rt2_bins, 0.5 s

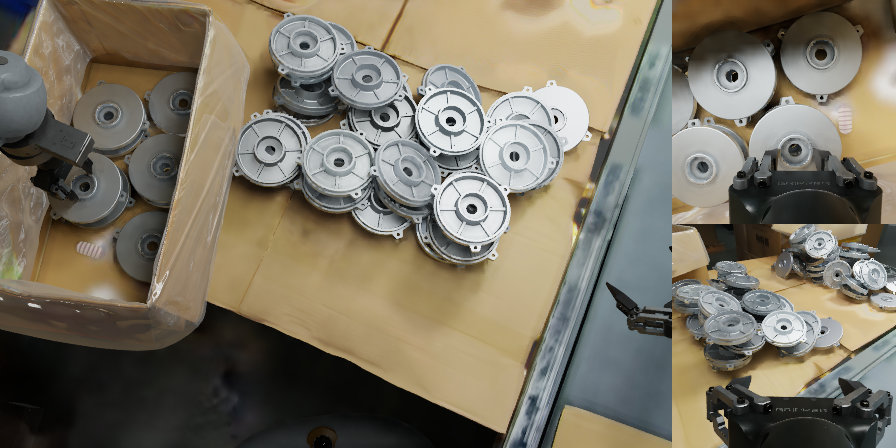R 301 -467 168, 77 30 -57, 37 -93 0, 102. L 547 312 78, 0 0 -100, -87 50 0, 42. Camera 132 -30 1140, 27 -3 -96, -12 -99 0

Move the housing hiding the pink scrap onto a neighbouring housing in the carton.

0 128 128 128 128 128 128 0 130 129 113 128 129 127 117
